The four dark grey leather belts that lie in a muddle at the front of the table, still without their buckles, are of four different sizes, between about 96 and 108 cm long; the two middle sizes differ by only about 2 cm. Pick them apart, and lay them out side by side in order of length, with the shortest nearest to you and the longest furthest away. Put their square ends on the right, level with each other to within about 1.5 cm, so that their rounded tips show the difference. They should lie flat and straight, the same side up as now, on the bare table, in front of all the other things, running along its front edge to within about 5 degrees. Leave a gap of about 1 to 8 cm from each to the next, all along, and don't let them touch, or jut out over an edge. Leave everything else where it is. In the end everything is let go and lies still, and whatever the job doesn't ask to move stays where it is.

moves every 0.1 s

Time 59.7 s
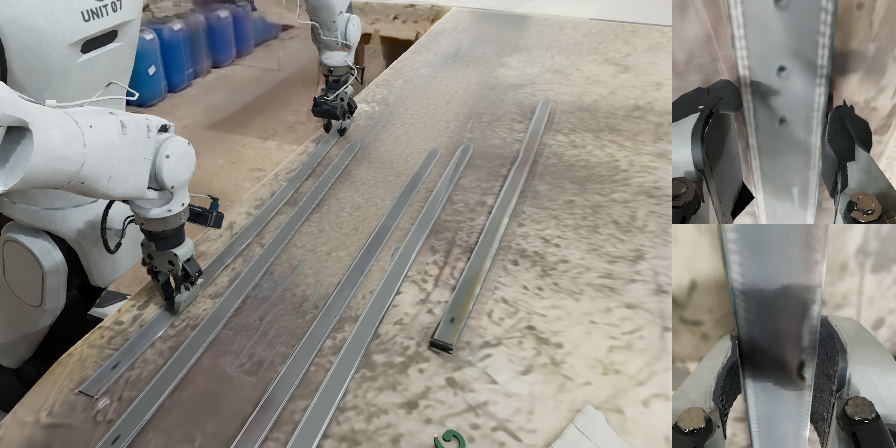C533 R438650422500600501591500459031e418547358 L502651584500600499406501534031e483519548

R500501499499500500494 L500500500500500500489
R500501499499500500494 L500500500500500500494
R500487500500500500490 L500486499500500500490
R500473500 L500472499500500500490
R501457502 L502458500500500500490
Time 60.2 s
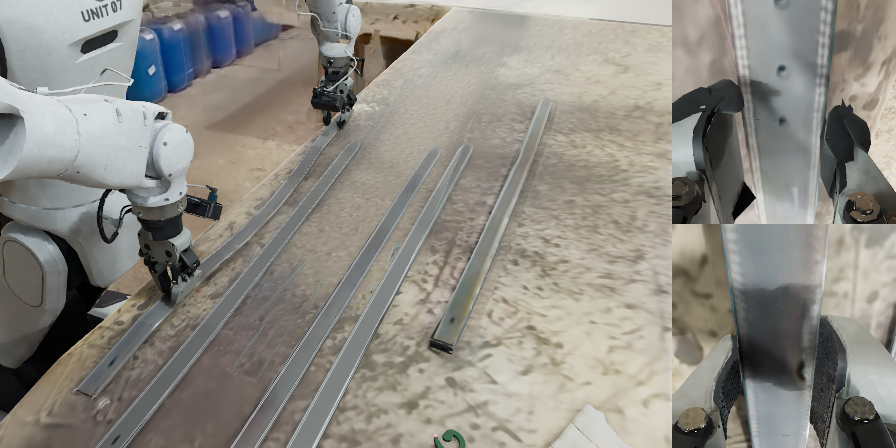C533 R438644422500600500591500459031e417544357 L501643583500600498406500533030e482514546

R502449501 L502450501
R503467501 L502468502
R503488500 L501489502
R498499500
hold
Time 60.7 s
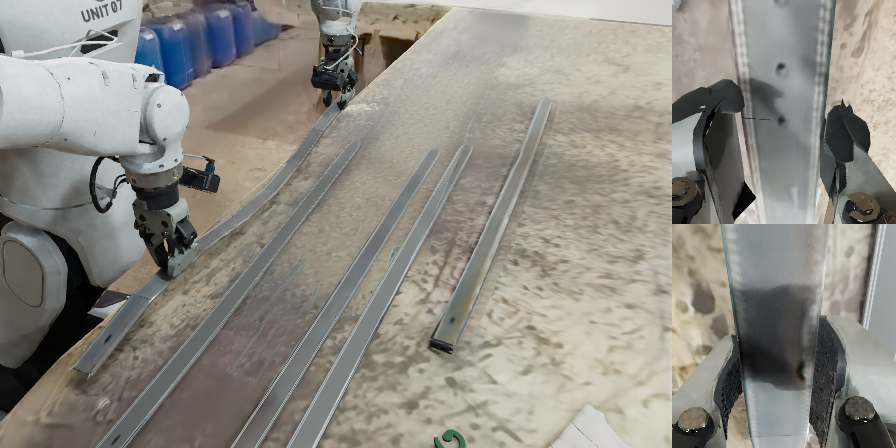C533 R438633422501600501591500459030e415538355 L502633583500600498406500533030e480505542

hold
hold
hold
hold
hold
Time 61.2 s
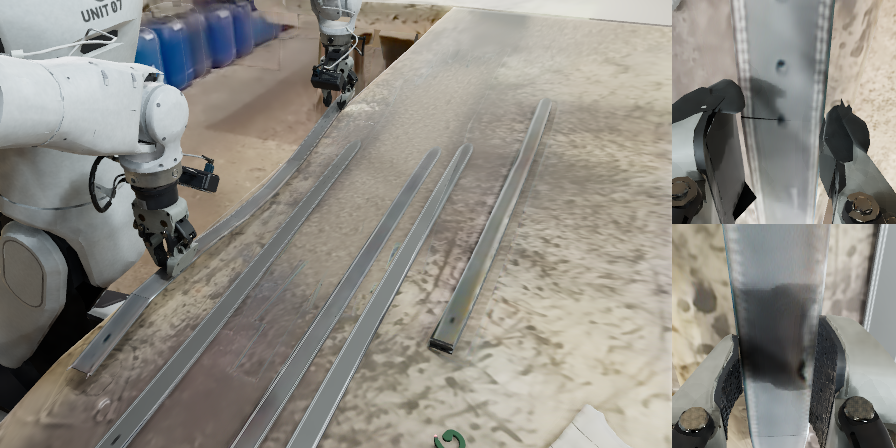C533 R438633422500600501591500459030e415538354 L502633583500600498406500533029e480505542

hold
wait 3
R507497488 L509498488
R514495477 L517496476500501500490
R513497480 L517497478
R512498480 L515497479
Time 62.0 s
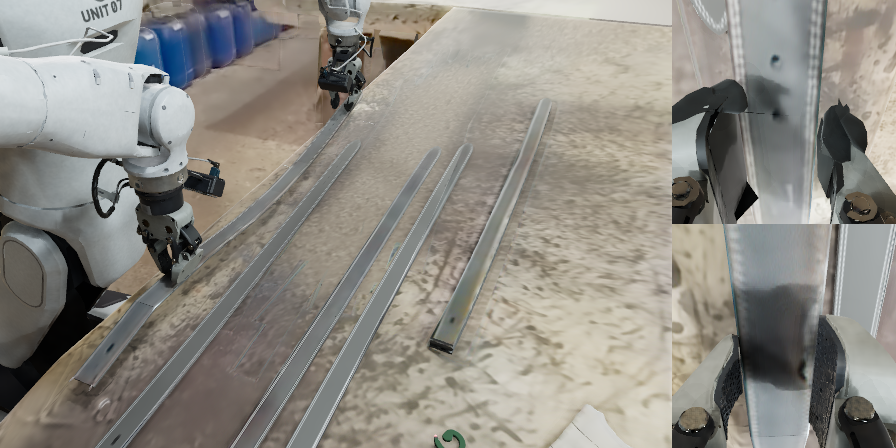C533 R442632415500600501592500460030e411536351 L507632577500600499406500534024e481504539

R514497476500501500490 L517497474500500500492
R519496472 L521497467
R518497472 L520498467499502499500
R500500500500500500490 L500500500500500500500
R500500500 L500500500500500500500
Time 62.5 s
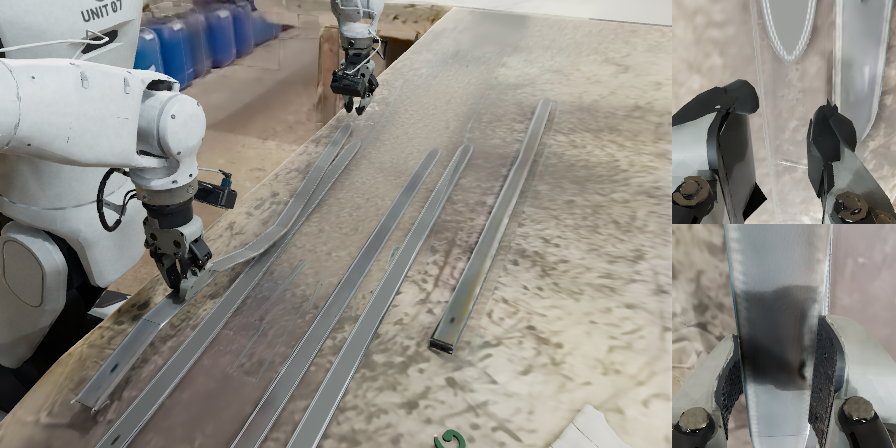C533 R446630406500600500591500458030e407534348 L513630568500600500406500535019e482502534

hold
R504500497 L505500492
L500501498
L500501498
L500501498
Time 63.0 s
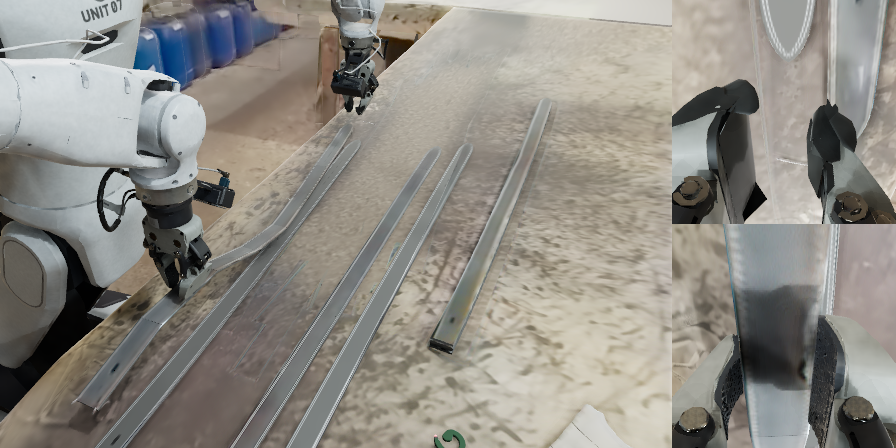C533 R447630406500600500591500459030e407534348 L514630568500600500406500535019e482502534

L500501498
L500501498
hold
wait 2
R500514500 L499502500500500500540
R500526500 L499504500500500500540
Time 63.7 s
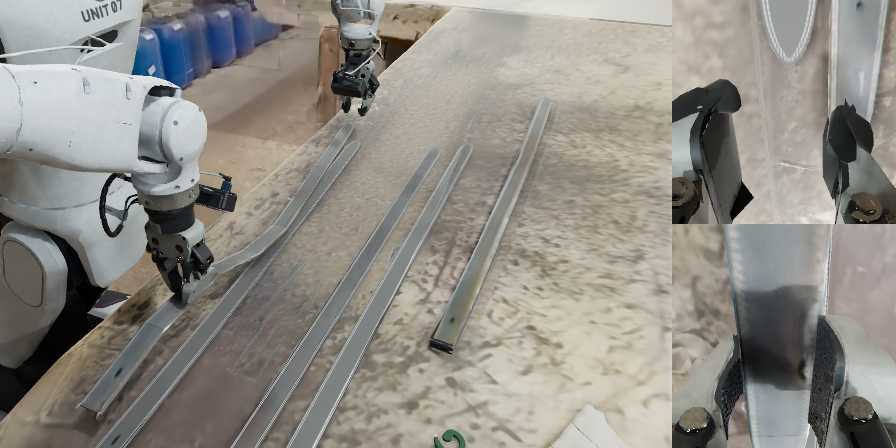C533 R447634405501600500591500459029e407535348 L513631567500600499406500535042e482502534

R497523501 L500503500500500500540
R498518503 L501503500500500500522
R500517503 L501502500500500500510
R498517503 L500502500
R498514503 L500502501
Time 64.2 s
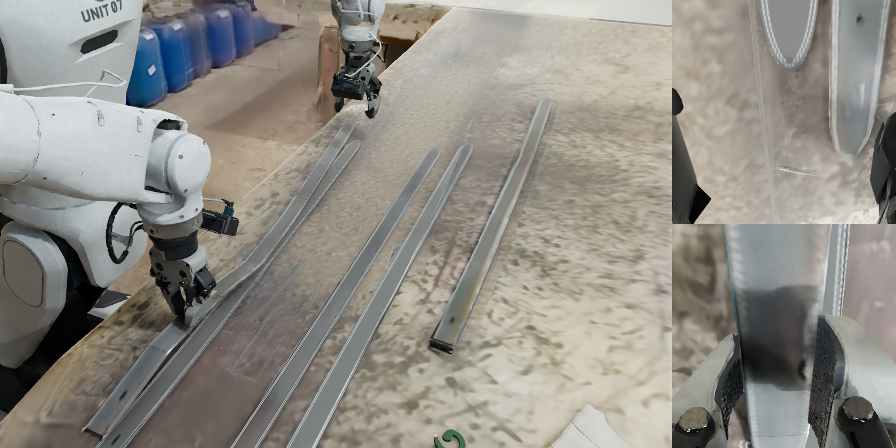C533 R447643405500600500591500459029e409540350 L513632567500600499406500535073e482503534

R499511503 L500502501
R499508503
R500507503e500509501 L500501500
R500507503e500509501
R499506503 L500501500
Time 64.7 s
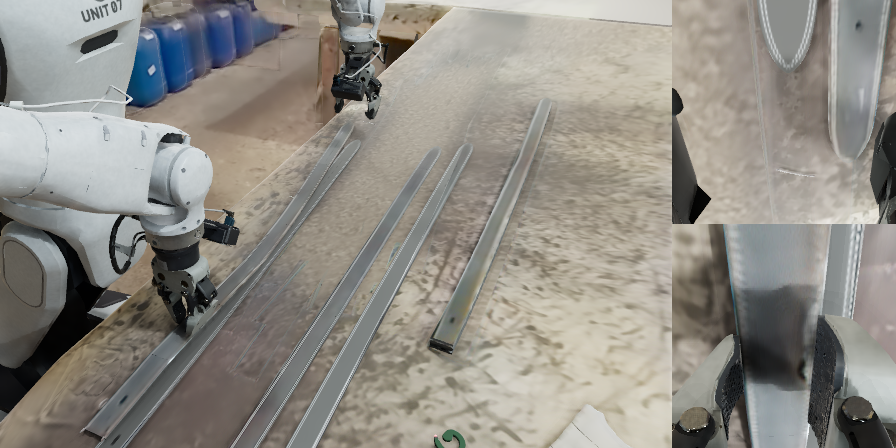C533 R447647405500600500591500459029e410544350 L513633567500600499406500535073e483504534

R500506502 L500502500
R500505502
R499503502
R500501502
R500500502
R500500502
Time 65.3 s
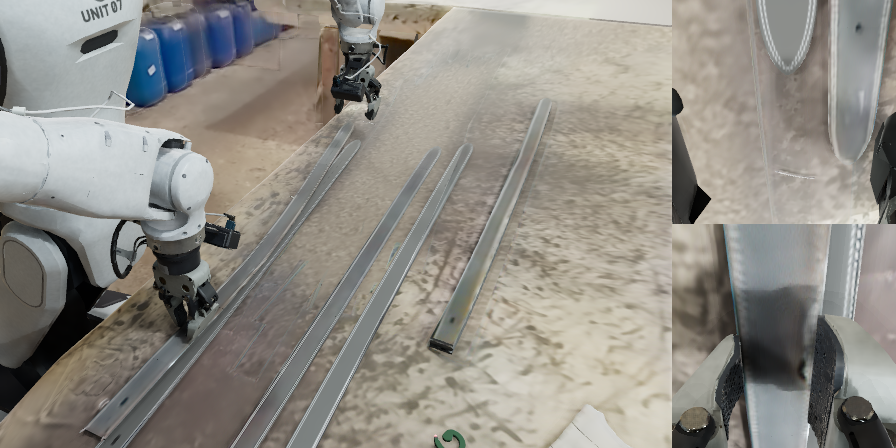C533 R447648405500600500591500459029e410545351 L513633567500600499406500535073e483504534

R499500502
hold
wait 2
R500500501500500500529 L500500500500500500483
R500500500500500500529 L500500500500500500483
R500500500500500500521 L500500500500500500490
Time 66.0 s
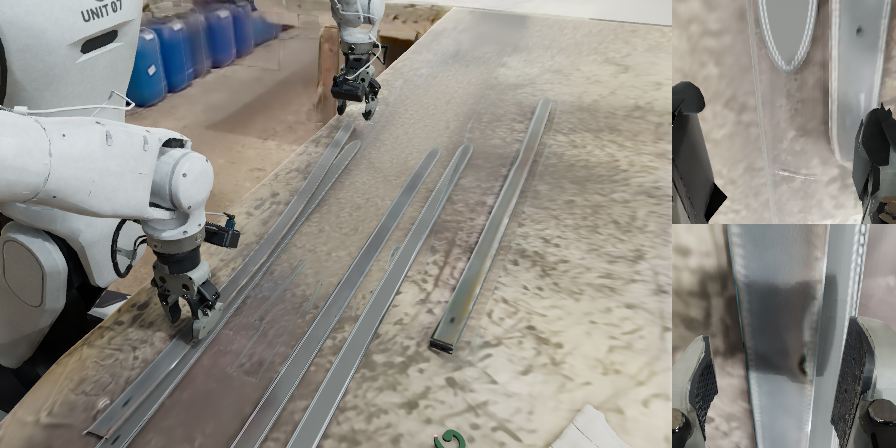C533 R447648406500600500591500459054e410544351 L513633567500600499406500535057e483504534

R500500500500500500505
hold
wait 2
R500488500 L498500505
R500476500500498500500 L496500510
R505467499500497499500 L493499515500499500500
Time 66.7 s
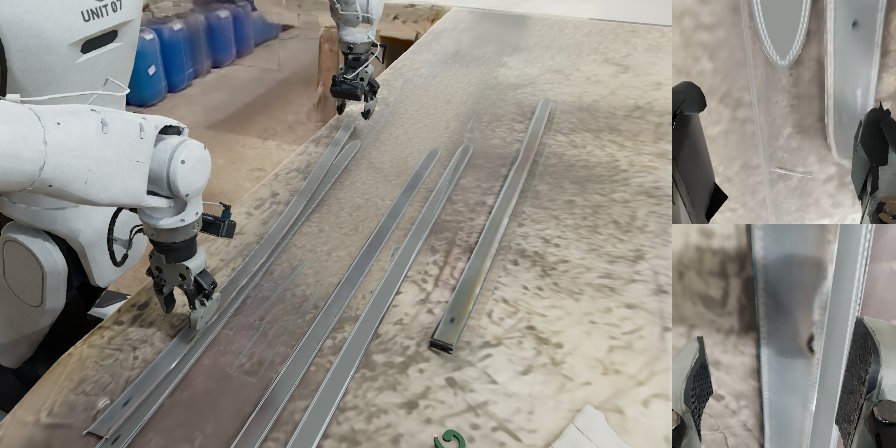C533 R446643407499600500592501461057e410542350 L513633569500600499406501535057e483504535

R506468498500498499500 L493499515500498500500
R507472498500498498500 L494498513
R505484498 L497498507
R504492498 L496499509500498500500
R504496499 L495499512
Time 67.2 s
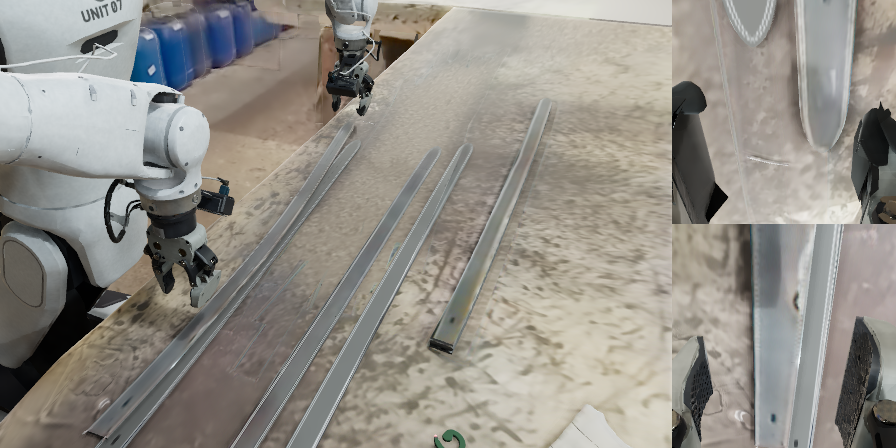C533 R447634407500600500593500464057e408537349 L510633575500600499405501532057e482505538

R505496499 L495499513500498500500
R505496498 L496498510
R504496499 L497498508500498500500
R504497499 L497499507
R504497499 L497499507
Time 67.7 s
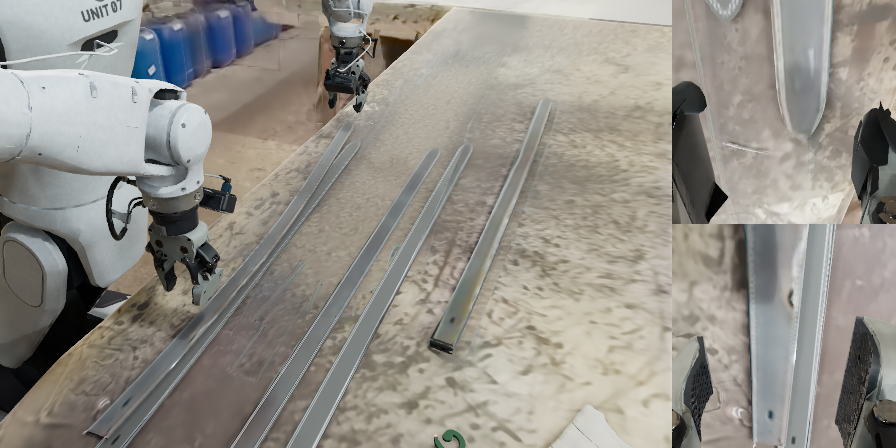C533 R448633406500600500593500464057e408536349 L508633579500600499404501529057e481505540

R504497500500499500500 L497499507
R504497500 L497499507500499500500
R504498500 L498499505
R503498499 L499499502
R503498499
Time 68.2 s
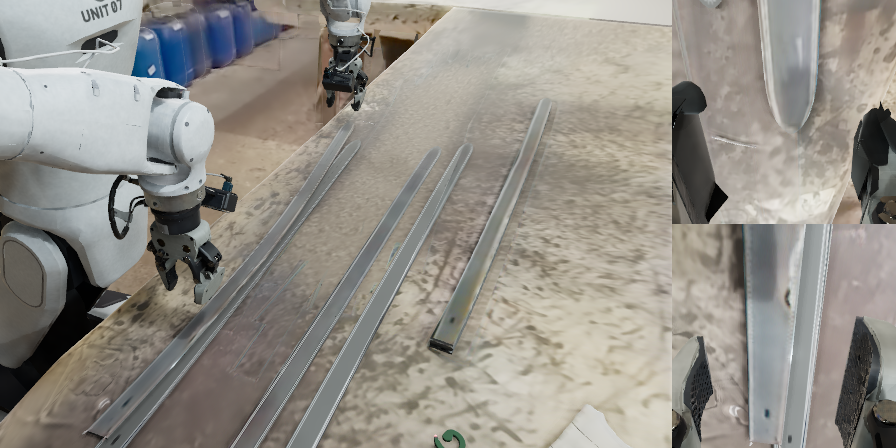C533 R449633406499600500594501465057e409536349 L507633581500600499404501529057e481506542

R503498500
R502498500
R502499500
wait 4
R497510498499502496500 L497510492500499498500
R494518497498503493500 L495521484499498496500
R488516497499502498500 L494517485498499498500
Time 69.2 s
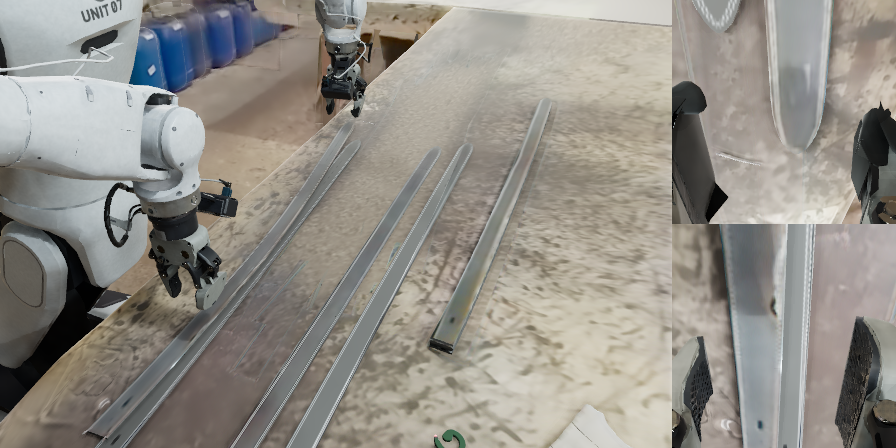C533 R449636406506600498593494463057e408538349 L506637578504600498404504527057e481507542

R491517498499502499500 L494517492499499499500
R496520498498502496500 L498519496
R492522499499501497500 L496519495499499499500
R493515501 L498512497
R495512500 L499510499
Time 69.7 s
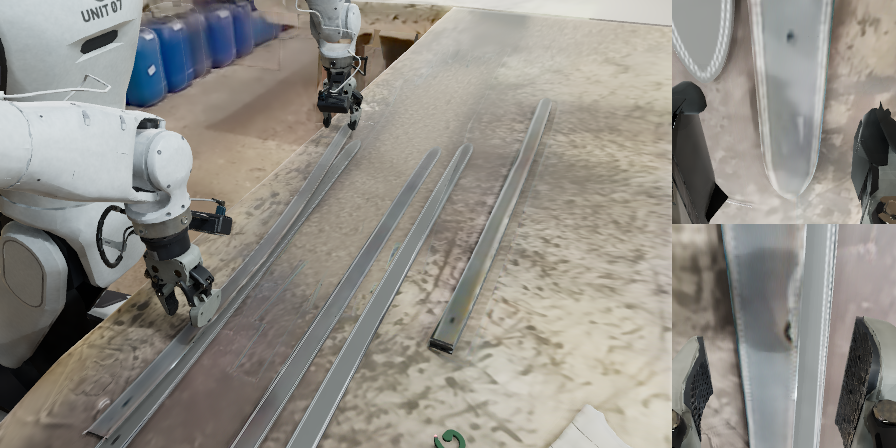C533 R448643405511599496591488461057e408542349 L505644576506600498404507526057e482511544

R498511500 L500511500
R497511500 L500511500
R498510500 L499509500
R498509500 L500507500
R498509500 L500507500
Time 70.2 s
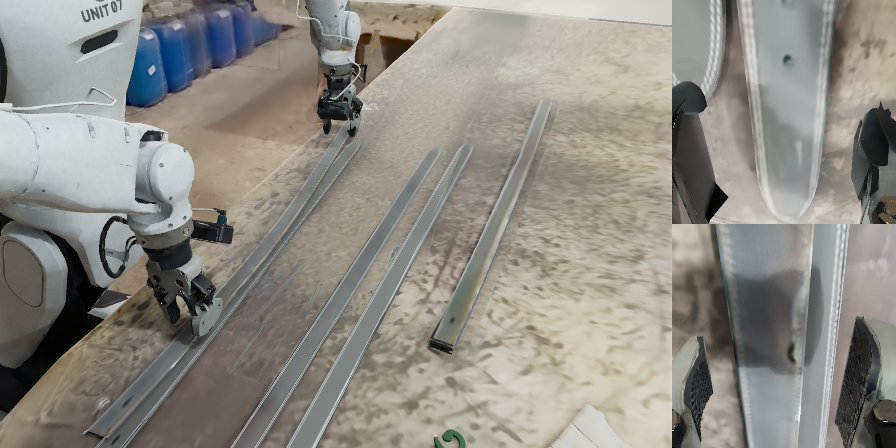C533 R448647405511599496591488461057e409544350 L505648576506600497404507526057e482514545

R497509500 L500508500
R497508500 L500507500
R498505500 L500504501
R498503500e498506500
R498502500e498506499
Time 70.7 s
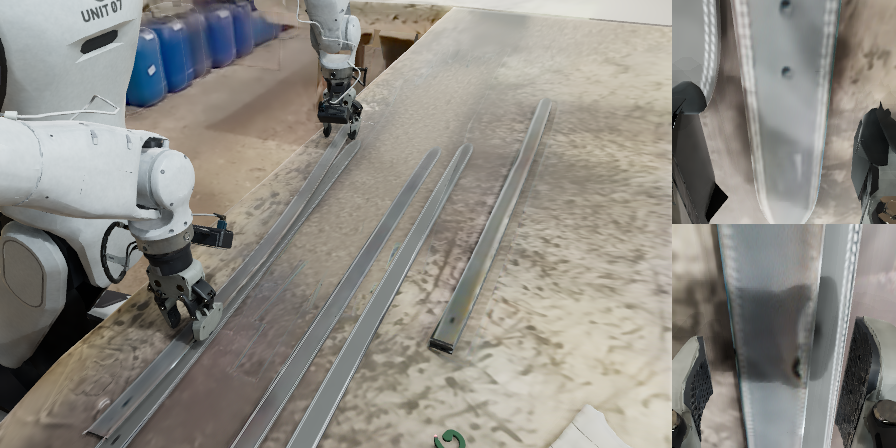C533 R447650405511599496591488461057e409545350 L505650576506600498404507526057e483516546

hold
R499501498
R499501498
hold
hold
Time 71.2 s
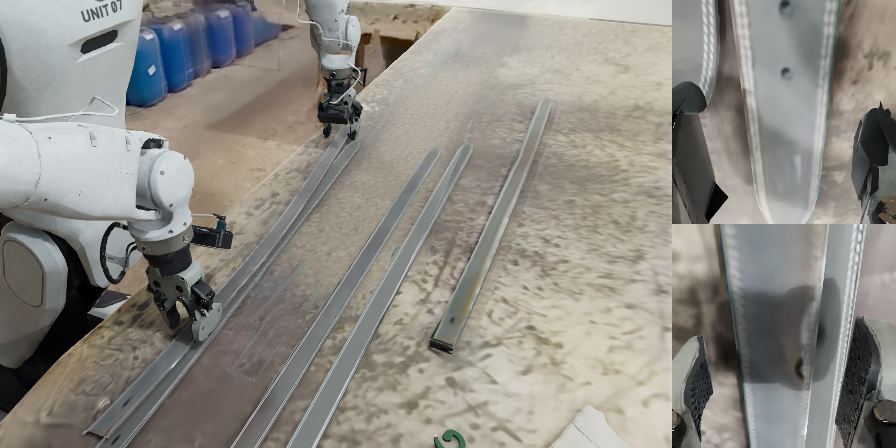C533 R447650405511599496591489461057e408546350 L505650576506600498404507526057e483516546

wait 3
R500500500499501500494 L500500500500500500494
R500500500499501500494 L500500500500500500494
R500500501500500500489 L500500500500500500489
R500500502500500500489 L500500500500500500489
R500500502500500500489 L500500500500500500489
